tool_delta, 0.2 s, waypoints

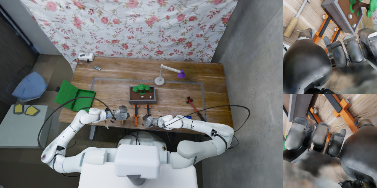R 47 1343 431, 9 96 28, 99 -5 -12, 28, tips 31 -139 245, 31 -177 244, 29 -143 144, 51 -139 138, 63 -149 117. L -153 1247 466, 0 81 59, 99 -8 10, 29, tips -44 149 229, -42 188 229, -14 157 133, 6 159 130, 24 168 117. Camera 1392, -1 89 46, 100 1 0

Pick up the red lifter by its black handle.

R524493493493502517503t500499500i500501500l500500500 L500500500500500500503t500500500i500500500
